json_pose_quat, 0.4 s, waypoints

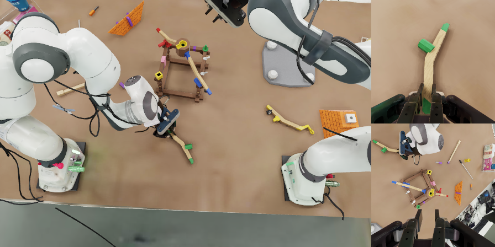R 325 -65 567, 24 36 -90, 47 78 43, 27. L 123 58 17, -30 -41 -86, -81 59 0, 17. Camera -262 -6 1205, 35 0 -94, 5 -100 2
{"right": {"position": [0.325, -0.065, 0.567], "rotation": [0.067, 0.262, 0.940, 0.208], "gripper": 0.027}, "left": {"position": [0.123, 0.058, 0.017], "rotation": [0.234, 0.438, -0.860, 0.118], "gripper": 0.017}}

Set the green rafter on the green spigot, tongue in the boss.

{"left": {"position": [0.124, 0.058, 0.080], "rotation": [0.234, 0.437, -0.861, 0.118], "gripper": 0.000}}
